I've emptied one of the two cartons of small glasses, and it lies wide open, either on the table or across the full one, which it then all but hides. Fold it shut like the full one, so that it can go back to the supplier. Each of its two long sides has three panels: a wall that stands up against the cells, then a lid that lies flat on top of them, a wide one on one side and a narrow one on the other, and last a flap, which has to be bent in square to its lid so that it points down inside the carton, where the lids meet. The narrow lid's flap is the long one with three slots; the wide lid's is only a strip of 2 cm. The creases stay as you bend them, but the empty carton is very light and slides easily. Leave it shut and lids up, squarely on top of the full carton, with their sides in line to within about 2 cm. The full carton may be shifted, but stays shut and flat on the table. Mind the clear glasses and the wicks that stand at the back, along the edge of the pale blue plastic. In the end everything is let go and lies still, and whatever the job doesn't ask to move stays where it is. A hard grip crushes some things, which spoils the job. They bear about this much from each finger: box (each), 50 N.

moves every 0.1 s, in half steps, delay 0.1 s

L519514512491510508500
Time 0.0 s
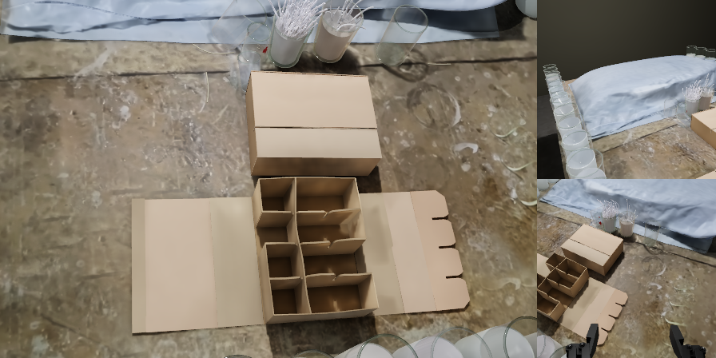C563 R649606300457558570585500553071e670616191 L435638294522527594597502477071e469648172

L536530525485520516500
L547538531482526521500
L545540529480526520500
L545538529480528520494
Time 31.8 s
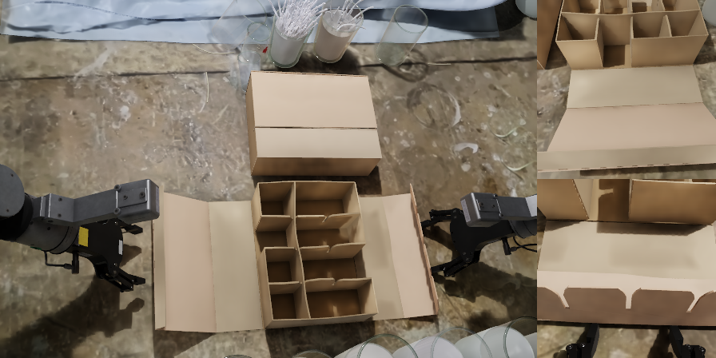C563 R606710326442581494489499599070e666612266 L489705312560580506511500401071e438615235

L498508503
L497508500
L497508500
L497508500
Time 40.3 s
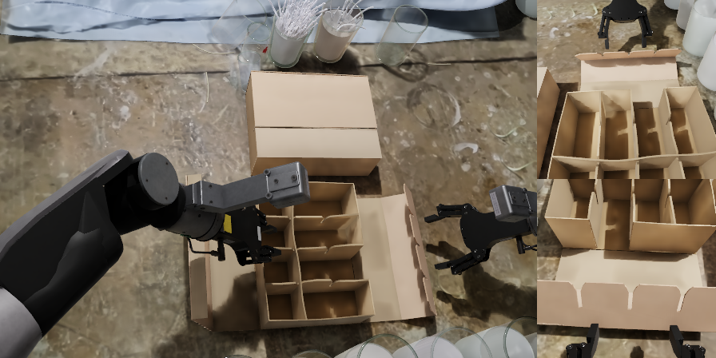C563 R603700324431572494489498599070e669610263 L538693317570571507510501400027e448623246

R516534495 L512520497
R508536493 L514520495
R495534494 L514522495
R493532492 L512520497
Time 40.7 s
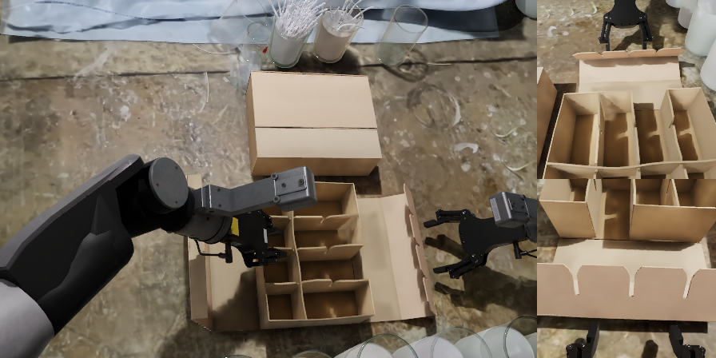C563 R605706324429570494490498599070e667613265 L540695317570571507510501401027e450624248

R489524492 L505514496499500502474
R483518492 L501508496500500500474
R488512493 L499508494500500500485
R487508490 L499506494
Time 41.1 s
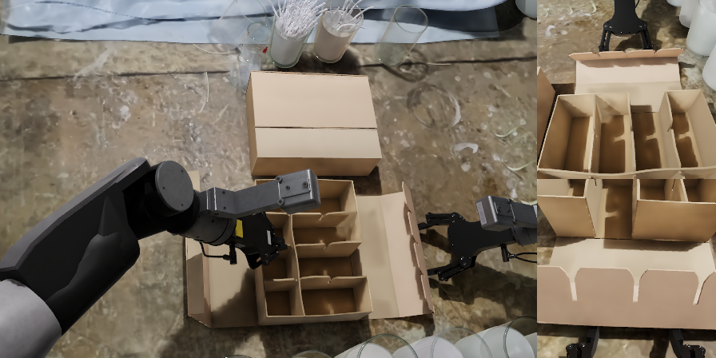C563 R602709324429570494490498600070e666615266 L542697317570571508510501401001e451625248

R486508492 L499506494
R482506491 L499506494
R488506493 L499506494
R488506493 L501504496
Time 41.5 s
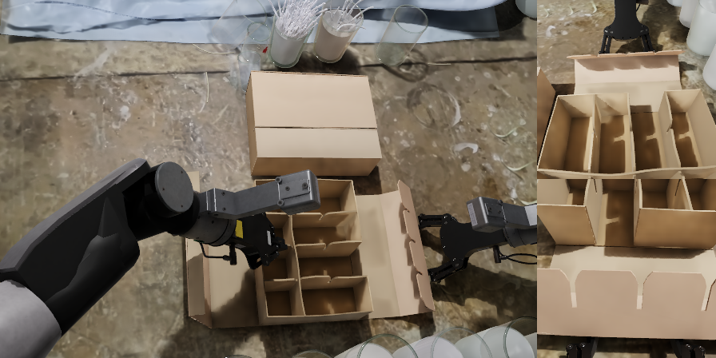C563 R599709323429570494490499600070e665615266 L542697317570571508510501401001e450625248

R488506493 L500504497
R488504493 L500504497
R489504494 L500504497
R492504494 L500504497
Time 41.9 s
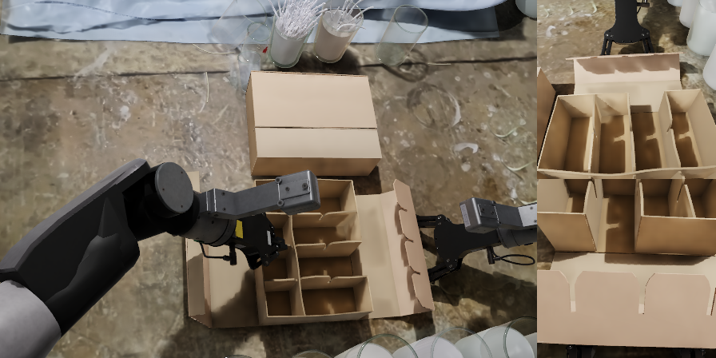C563 R596709323429570494490499600070e665615266 L542697317570571508510501401001e450625248

R496500495 L500504497
R500496497 L500504497
R500494497 L500504497
R501494498 L500504497
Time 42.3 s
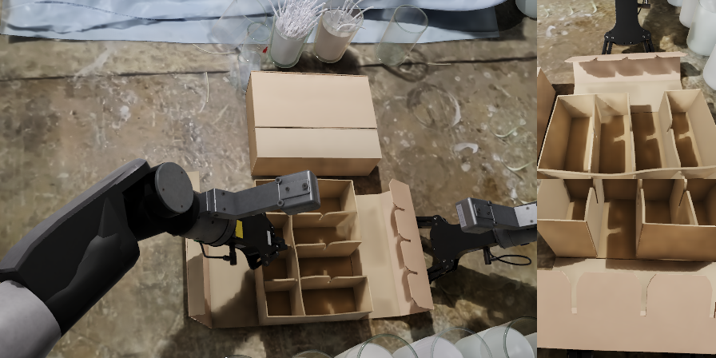C563 R595709322429570493490499599070e665615267 L542697317570571508510501401001e450625248

R503496500 L500504497
R503496500 L500504497
R503496500 L500504497
R501496498 L500504497
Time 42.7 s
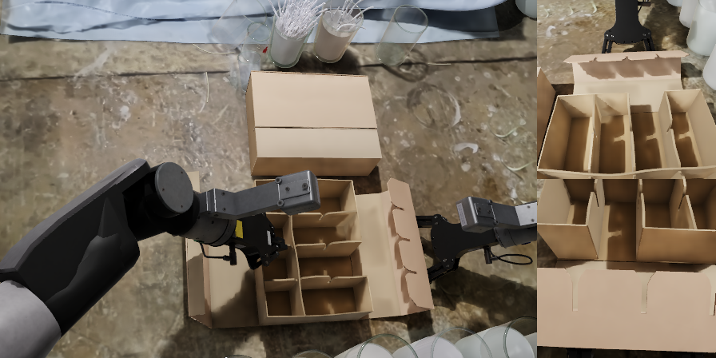C563 R594708322429570493490499599070e665614266 L542697317570571508510501401001e450625248

R501496498 L500504497
R501494498 L500504497
R502494501 L500504497
R502494501 L500504497
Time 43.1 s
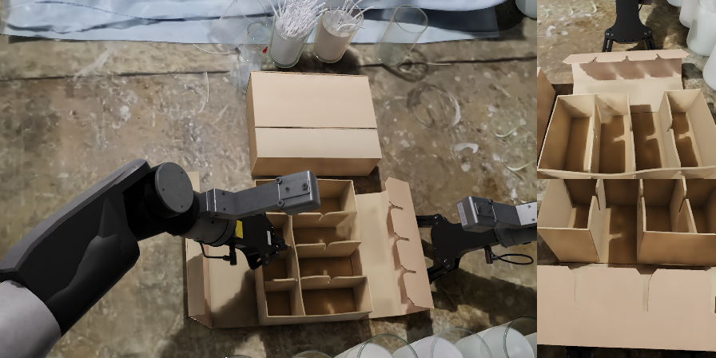C563 R594707322429570493490499599070e666614266 L542697317570571508510501401001e450625248

R500494500 L500504497
R500494500 L500504497
R500494500 L500504497
R503496500 L500504497
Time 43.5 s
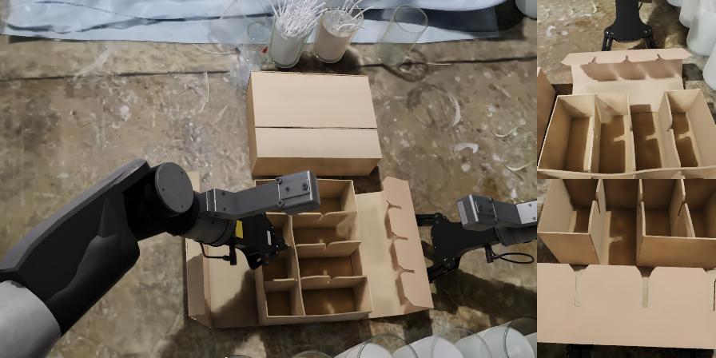C563 R593706322429570493490499599070e666613266 L542697317570571508510501401001e450625248

L500504497
L500504497
L500504497
L500504497
L500504497
L500504497
L500504497
L500504497
L500504497
L500504497
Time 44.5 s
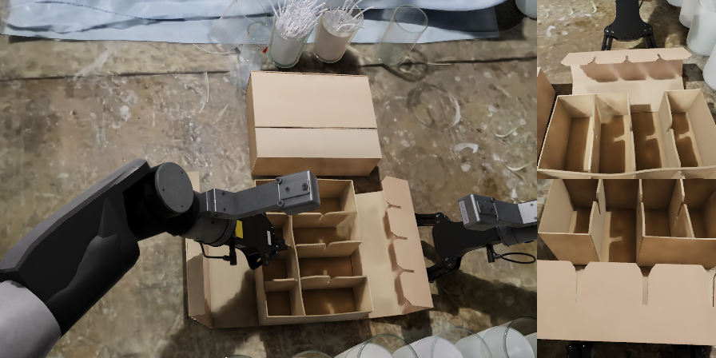C563 R594705322429570493490499599070e666613265 L542697317570571508510501401001e450625248

L500504497
L500504497
R493490500 L500504497
R487480500 L500504497
R487478500 L500504497
R486478499 L500504497
R483478500 L500504497
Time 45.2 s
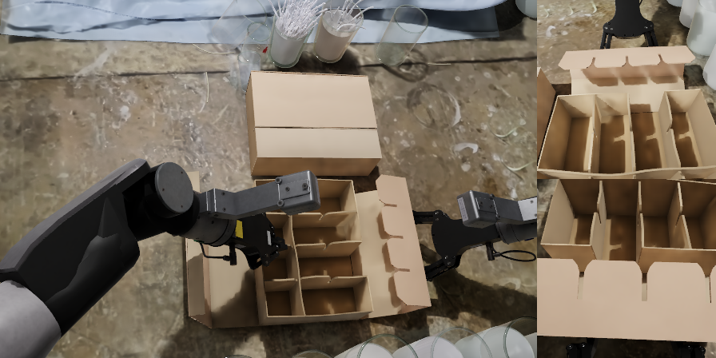C563 R592702321430571493490500599070e667612265 L542697317570571508510501401001e450625248

R483482500 L500504497
R482482501 L500504497
R478482499 L500504497
R480482500 L500504497
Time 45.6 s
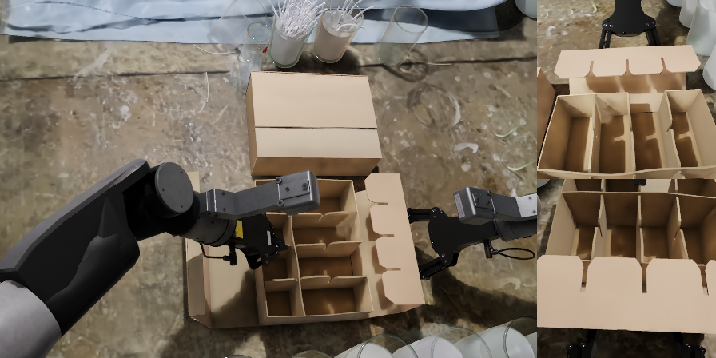C563 R589699321430571493490500599070e668611265 L542697317570571508510501401001e450625248

R478484499 L500504497
R477484497 L500504497
R478486499 L500504497
R478488499500500497500 L500504497
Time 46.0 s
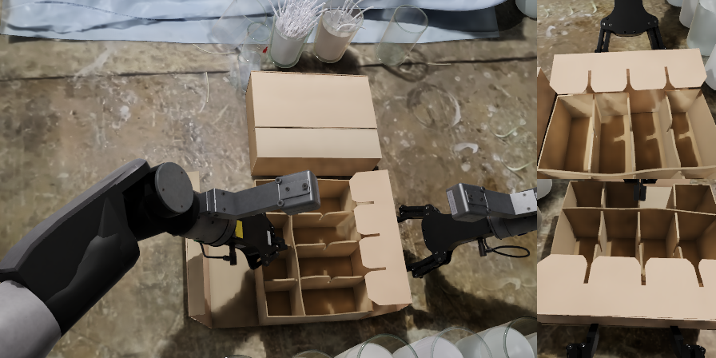C563 R585696320430571493490500599070e668610265 L542697317570571508510501401001e450625248

R476490499 L500504497
R476488499501498498500 L500504497
R477492497502498497500 L500504497
R476494499 L500504497
